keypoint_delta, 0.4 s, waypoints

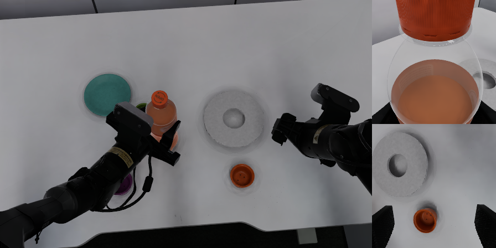R 213 771 277, -15 91 38, 90 29 -34, 77. L -49 802 331, 51 40 76, 83 -1 -56, 60. Camera 947, 0 93 37, 100 0 0

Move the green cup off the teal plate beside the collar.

R435543594544538456507499406 L500486500489500508511500493
